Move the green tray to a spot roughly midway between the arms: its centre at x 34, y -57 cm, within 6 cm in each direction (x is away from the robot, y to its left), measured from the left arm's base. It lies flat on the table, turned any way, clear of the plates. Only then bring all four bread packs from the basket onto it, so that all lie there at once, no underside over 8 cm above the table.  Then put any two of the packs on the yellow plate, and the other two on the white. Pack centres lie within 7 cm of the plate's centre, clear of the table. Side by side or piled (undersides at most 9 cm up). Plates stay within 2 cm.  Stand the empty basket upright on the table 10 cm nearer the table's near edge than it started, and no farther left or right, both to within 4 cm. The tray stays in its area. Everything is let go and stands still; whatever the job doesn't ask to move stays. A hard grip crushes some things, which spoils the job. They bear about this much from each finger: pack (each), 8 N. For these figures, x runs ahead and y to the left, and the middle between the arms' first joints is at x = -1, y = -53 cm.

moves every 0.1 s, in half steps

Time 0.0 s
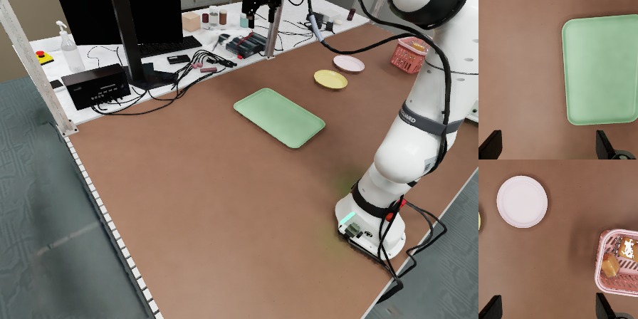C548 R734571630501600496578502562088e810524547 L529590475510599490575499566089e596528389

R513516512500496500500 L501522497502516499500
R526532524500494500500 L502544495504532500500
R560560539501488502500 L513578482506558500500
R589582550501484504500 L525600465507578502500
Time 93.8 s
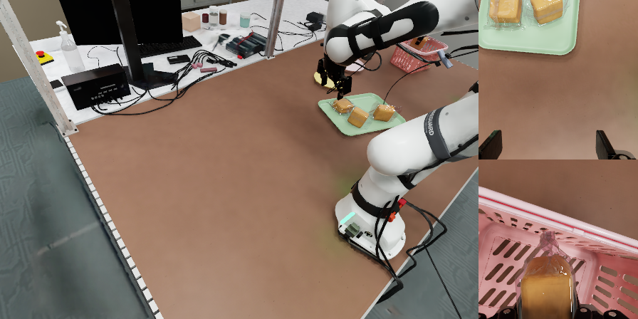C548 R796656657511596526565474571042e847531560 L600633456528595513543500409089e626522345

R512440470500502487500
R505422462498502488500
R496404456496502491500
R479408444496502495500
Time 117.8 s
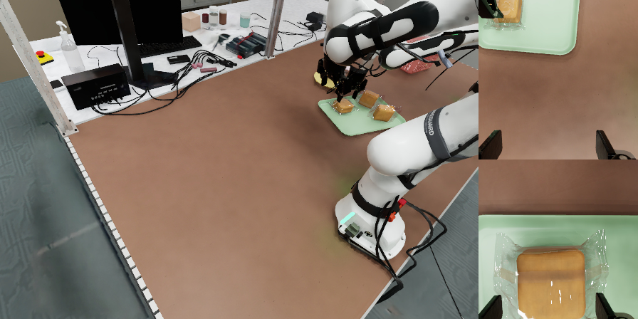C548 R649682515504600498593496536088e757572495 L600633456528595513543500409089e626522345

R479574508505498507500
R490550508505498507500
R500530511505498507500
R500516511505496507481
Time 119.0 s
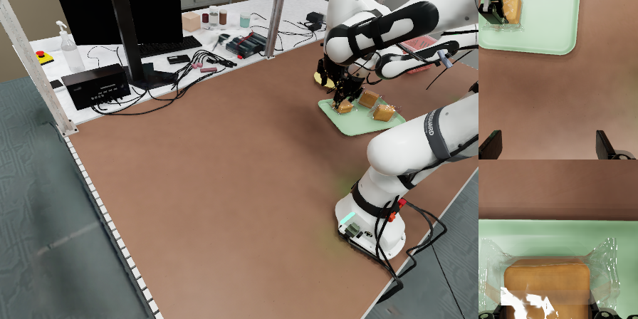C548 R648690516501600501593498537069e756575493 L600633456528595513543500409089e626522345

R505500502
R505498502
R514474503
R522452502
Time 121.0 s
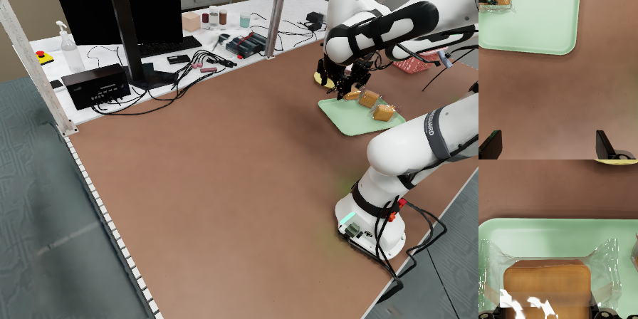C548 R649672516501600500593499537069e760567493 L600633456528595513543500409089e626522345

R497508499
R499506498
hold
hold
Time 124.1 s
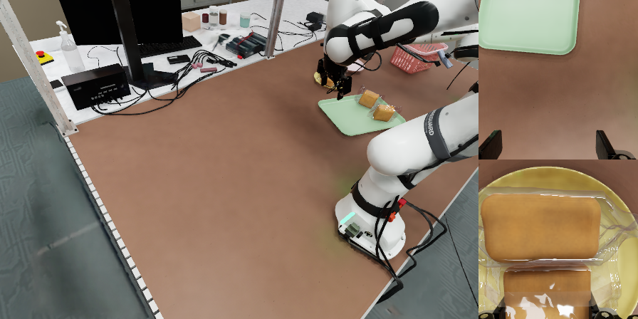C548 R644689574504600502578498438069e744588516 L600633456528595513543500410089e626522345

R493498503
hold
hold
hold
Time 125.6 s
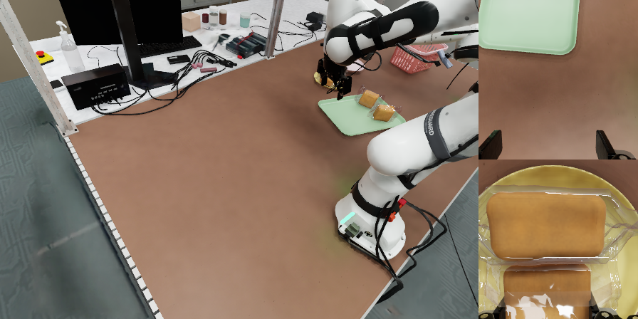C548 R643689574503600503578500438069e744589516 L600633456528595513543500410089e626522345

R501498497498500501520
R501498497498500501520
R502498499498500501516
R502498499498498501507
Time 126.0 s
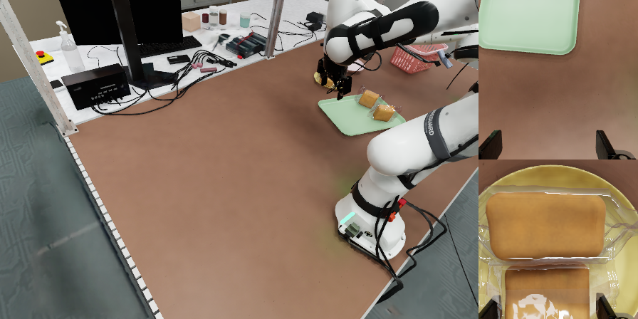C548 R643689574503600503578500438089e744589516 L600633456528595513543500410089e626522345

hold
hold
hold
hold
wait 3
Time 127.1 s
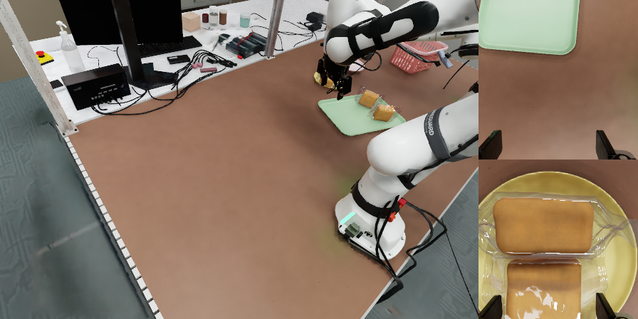C548 R644683573501600502580501441088e746584512 L600633456528595513543500410089e626522345

R564406442499450496500
R587420425498428494500
R604436412499414492500
R609446408500406494500
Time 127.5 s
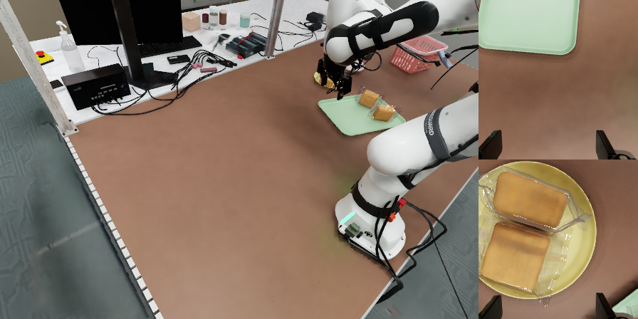C548 R653671561501600501596500473088e754571502 L600633456528595513543500410089e626522345

R611450409500404496473
R609450410499402498473
R610446412499402498476e604398452
R606444413497402499487e610400467
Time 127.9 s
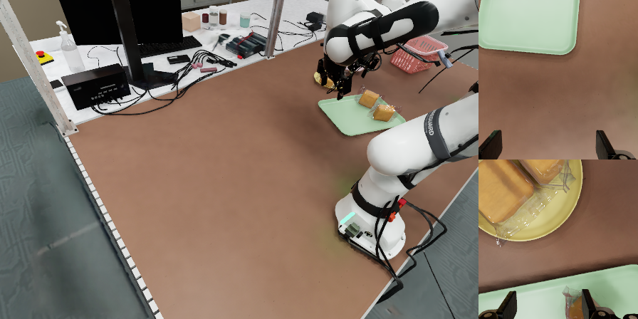C548 R668665546502600501597498523063e767557493 L600633456528595513543500410089e626522345

R601442417497402499500
R596444421498402501500
R574460436498414501500
R553476448499426503500
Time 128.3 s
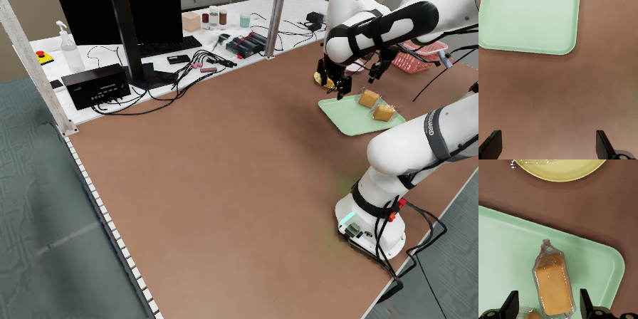C548 R682660532502600500575498566062e781546489 L600633456528595513543500410089e626522345

R530500472499452503500
R514516492501474504500
R501512508503488503500
R490502514505496502500
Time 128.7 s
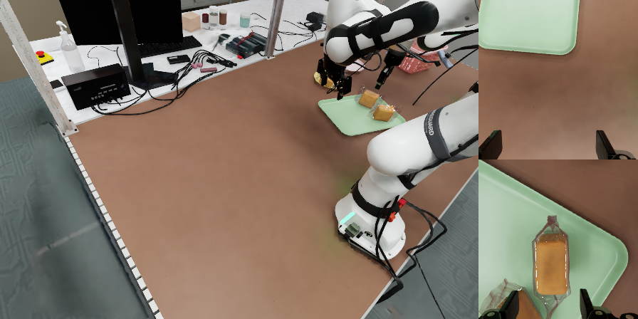C548 R687664527503600499563499577062e785543491 L600633456528595513543500410089e626522345

R480490516
R476484515504500505500
R474482516504500505500
R474482516504500505500
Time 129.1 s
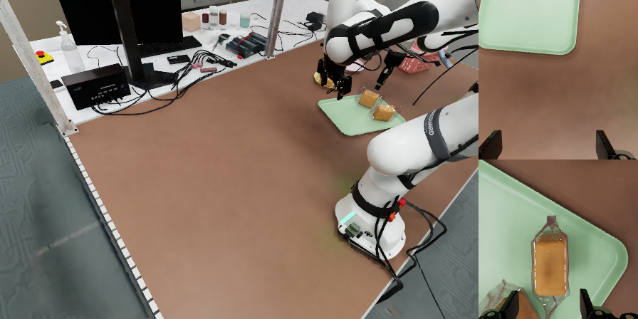C548 R687664527502600500563499578062e785543490 L600633456528595513543500410089e626522345

R480484514
R483486511
R488488509
R493494505
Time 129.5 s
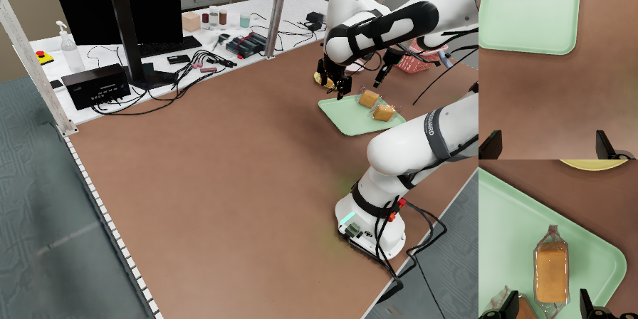C548 R685663529500600501563499578062e784542491 L600633456528595513543500410089e626522345

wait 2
R503502497
R503502497
R503502497
R503502497
R503502497
R503502497
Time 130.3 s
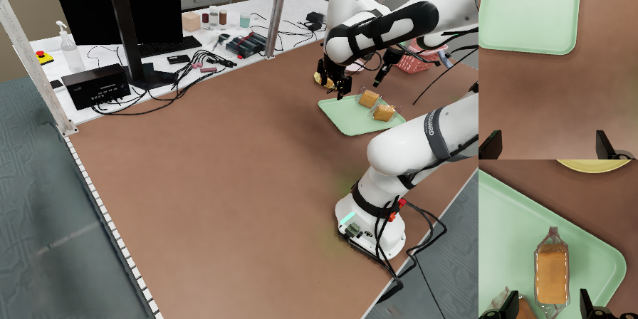C548 R684662529500600501563499578062e784542492 L600633456528595513543500410089e626522345

hold
hold
hold
hold
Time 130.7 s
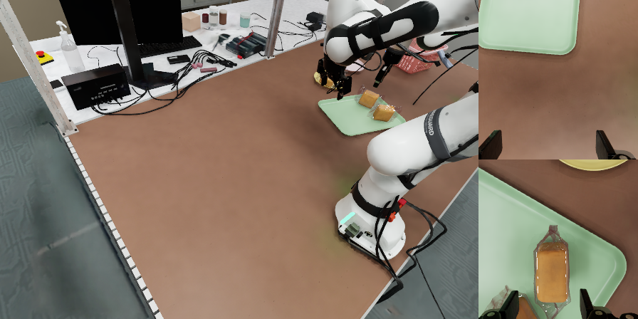C548 R685662529501600501563499578062e784543492 L600633456528595513543500410089e626522345

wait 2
R492526501
R484552502
R482574504
R480586510
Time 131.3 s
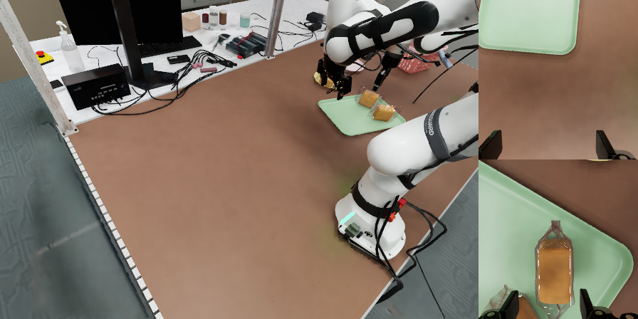C548 R685666527503600499563499578062e782544492 L600633456528595513543500410089e626522345

R480588514
R480586516504500505500
R480578516505498507500
R480572516503498507500
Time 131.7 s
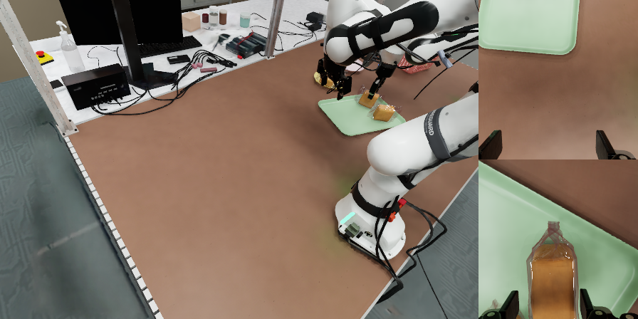C548 R685678527505600500564497576062e777549490 L600633456528595513543500410089e626522345

R489552515503496507500
R497532516503496507500
R495516515501496508480
R492508512501498508480
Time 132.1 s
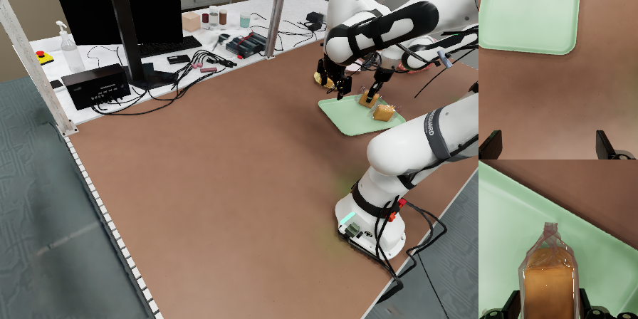C548 R686683528505600501564496577054e775552488 L600633456528595513543500410089e626522345

R492508512501498508483
R492508512501498508493
R492508512501498508500
R492508512501498508500
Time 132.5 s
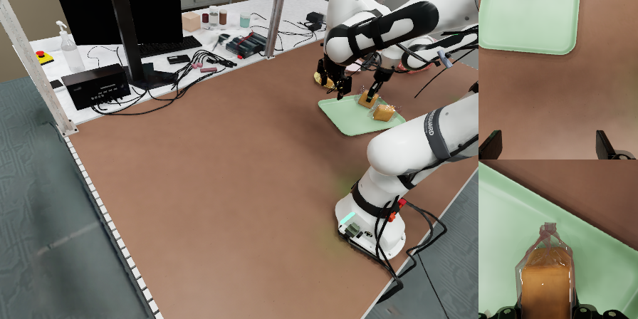C548 R685683528504600501564497577042e775552488 L600633456528595513543500410089e626522345

R496508512500498506500
R502508510
R503506507
R504506505
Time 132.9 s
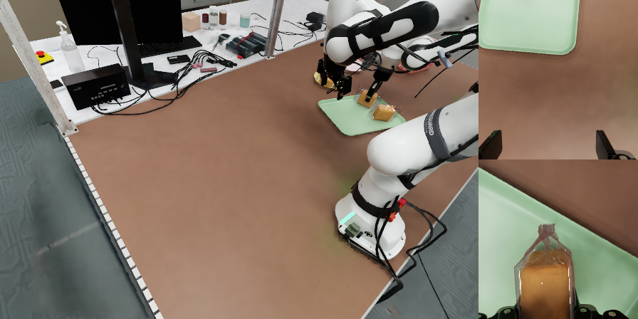C548 R684684529501600501563499577042e774553488 L600633456528595513543500410089e626522345

R503504501
R511482500
R517460500
R517426500
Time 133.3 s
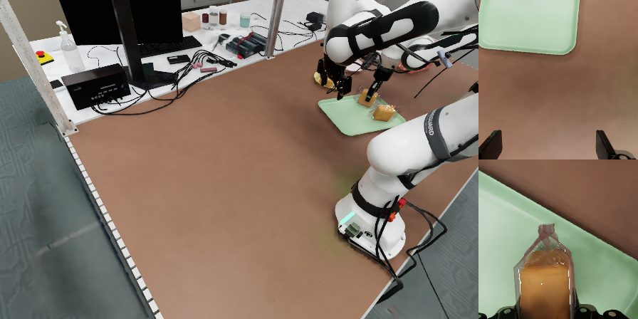C548 R685684530501600501564499577042e775552488 L600633456528595513543500410089e626522345

R515396494
R507394485e552448513
R502402478494502496500e542454516
R507432480493504494500
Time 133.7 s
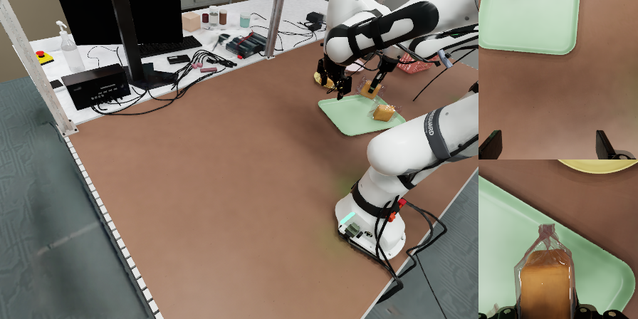C548 R683672531498600503562498578042e780548488 L600633456528595513543500410089e626522345

R511456485495504493500
R512472487495504493500
R512478487497504493500
R512478487497504493500
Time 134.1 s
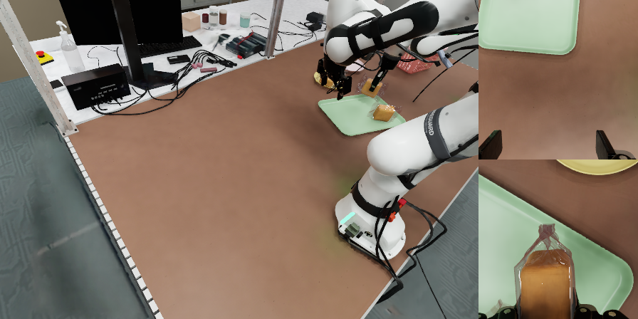C548 R684669531499600503562499578042e781547488 L600633456528595513543500410089e626522345

R510478488497504493500
R506478487496504495500
R500482489
R500488494
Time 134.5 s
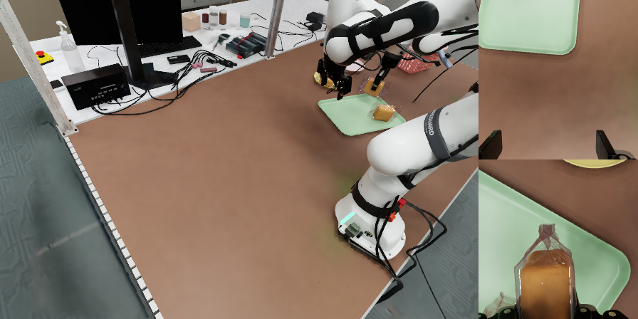C548 R685667529501600502563498577042e782546489 L600633456528595513543500410089e626522345

R501496497
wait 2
R501504502
R501504502
R501504502
R501504502
R501504502
R501504502
R501504502
R504506526
R507508553
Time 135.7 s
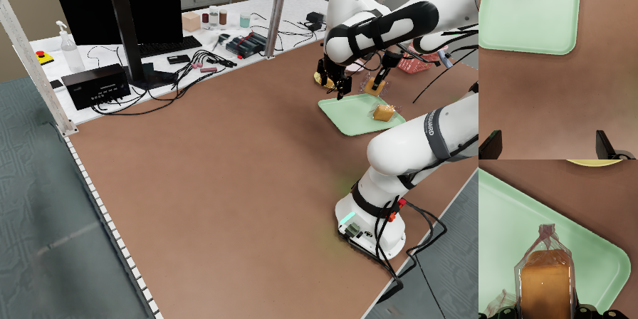C548 R685666530502600501564499577041e782545490 L600633456528595513543500410089e626522345

R510512601
R512514641
R515516670
R515516682
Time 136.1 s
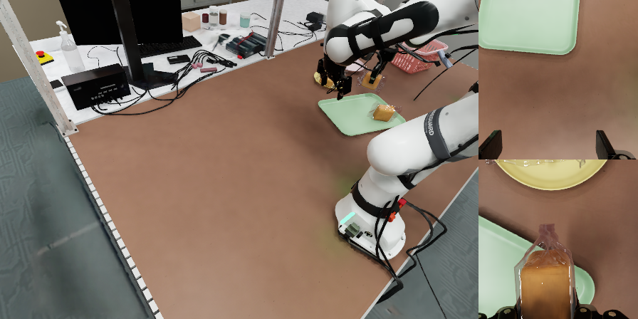C548 R687668545503600501565498576041e778545494 L600633456528595513543500410089e626522345

R515518682501496504500
R512520679502494506500
R504520676502494506500
R498520676502494506500
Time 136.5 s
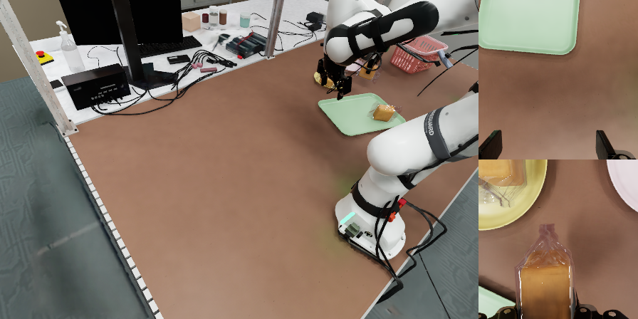C548 R693670573503600500565498576041e770546505 L600633456528595513543500410089e626522345

R493522680503494507500
R494524682502494506500
R494524682502494506500e426566581
R495526679501496504500e428572587
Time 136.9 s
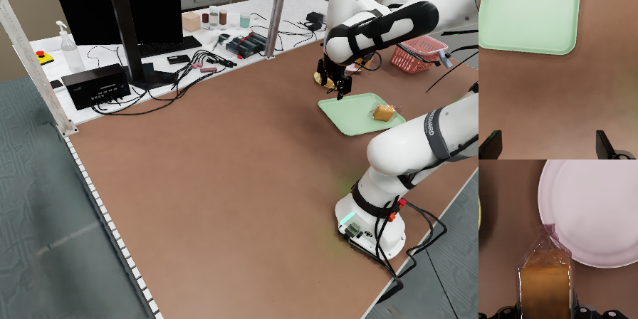C548 R697671603502600501565498576041e761551520 L600633456528595513543500410089e626522345

R494528677501494504500
R493530676501494502500
R490530655501494502500
R489528635499494503500
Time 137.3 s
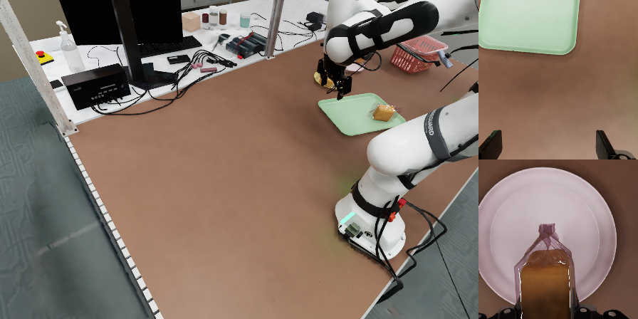C548 R700674628502600502565498576041e754559533 L600633456528595513543500410089e626522345

R476534596499494503500
R464540565500494504500
R469550531500494504500
R478558508499494503500
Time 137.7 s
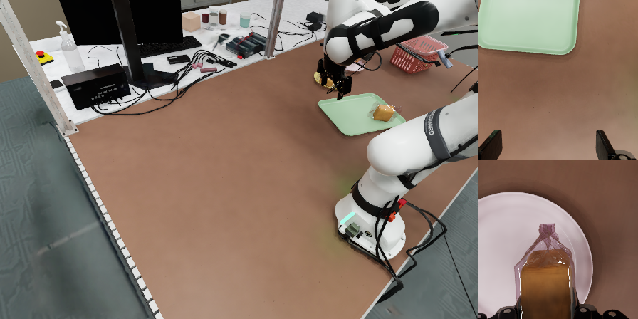C548 R699679637502600501565498576041e752565541 L600633456528595513543500410089e626522345

R484546504501494502500
R486530508501494504500
R482514513502496506500
R480504516503496507500
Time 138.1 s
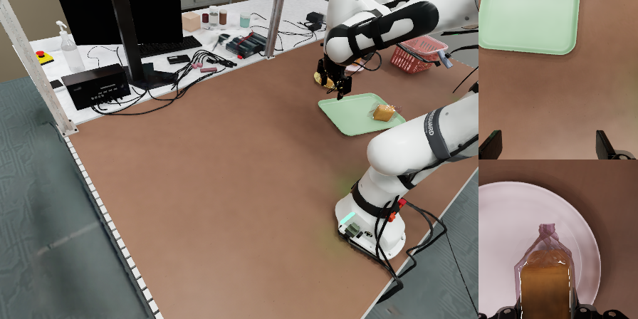C548 R700683636504600500565497576041e750568541 L600633456528595513543500410089e626522345

R480502516503496507500
R482502515503496507500
R487504516502496506500
R492504514
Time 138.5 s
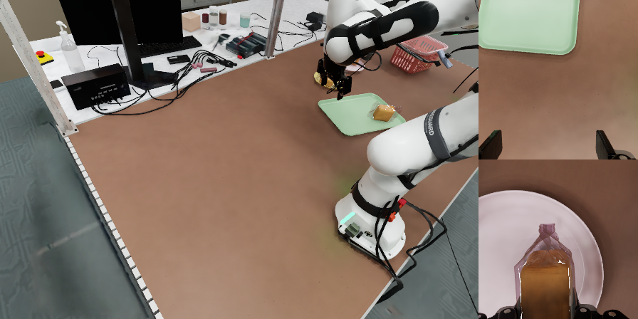C548 R698683636501600500564499577041e750568542 L600633456528595513543500410089e626522345

R495504510
R498504505
hold
hold
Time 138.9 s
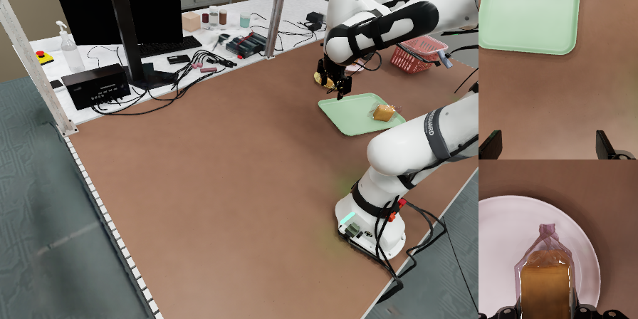C548 R697683638500600501563499577041e750569542 L600633456528595513543500410089e626522345

hold
hold
R501500497500500500520
R501500497500500500520
R501500497500500500517
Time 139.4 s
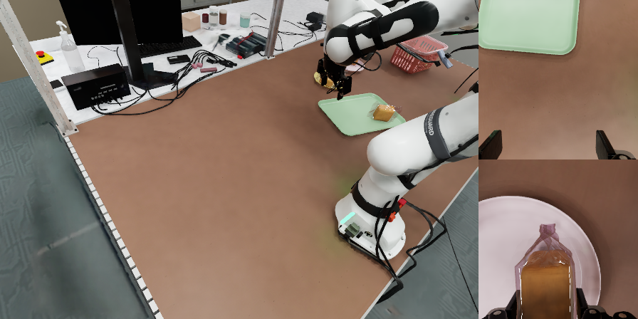C548 R697683638500600501563499578058e750569542 L600633456528595513543500410089e626522345

R501500497500500500508
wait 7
R509474490
R518448485
R517412477
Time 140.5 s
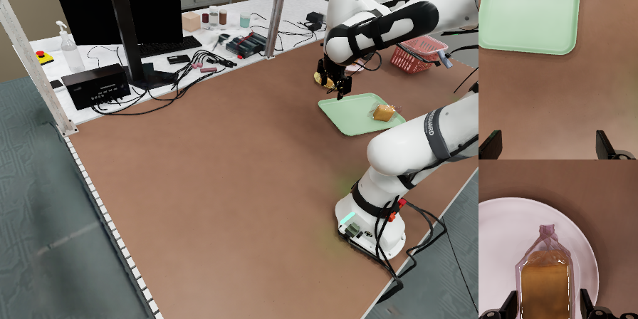C548 R697681638500600503563498578062e750568541 L600633456528595513543500410089e626522345

R517382466
R515384437496498500500
R517398410493496498500
R510430374492494496500
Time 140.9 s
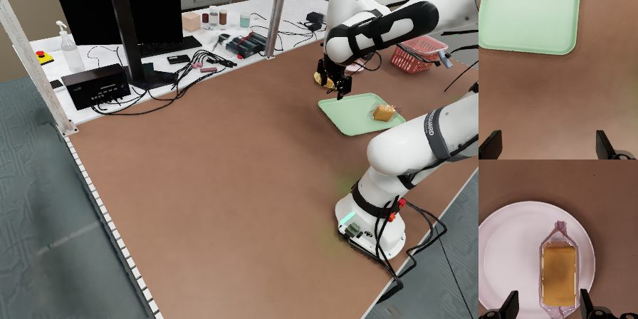C548 R696668635499600505561497579062e753560535 L600633456528595513543500410089e626522345

R505458349493490494500
R508476324495488493500
R513482313499488492500
R519484311502488493500e573442383
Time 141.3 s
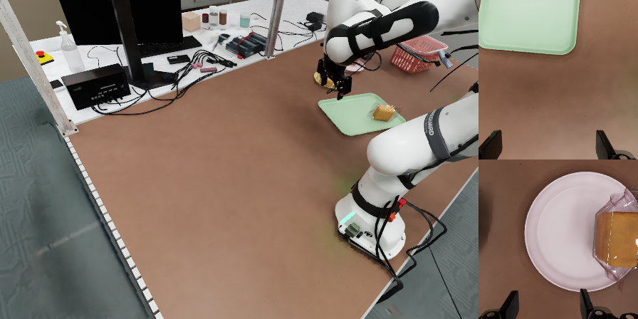C548 R693663609501600504553496584062e760552519 L600633456528595513543500410089e626522345

R521482312502488495500e583444390
R525482316503488497500
R524482320501488497500
R525484322500488496500
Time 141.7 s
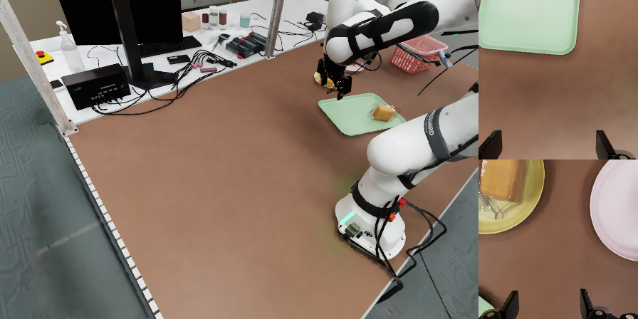C548 R693661584502600507546493588062e770547503 L600633456528595513543500410089e626522345

R524484324500486496500
R521482328500486496500
R519482328501486497500
R517482329503488497500
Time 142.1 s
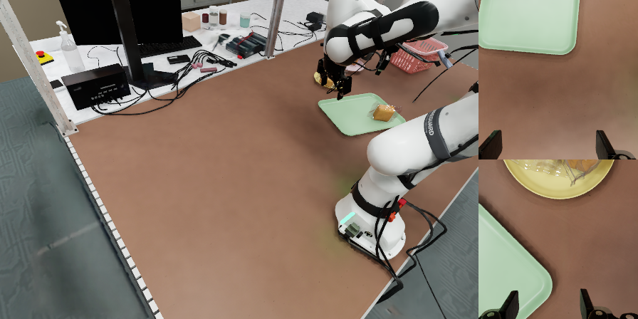C548 R693659552502600508536492593062e784544491 L600633456528595513543500410089e626522345

R516484332503488497500
R515484334503488497500
R513484337502488495500
R515482341504488494500
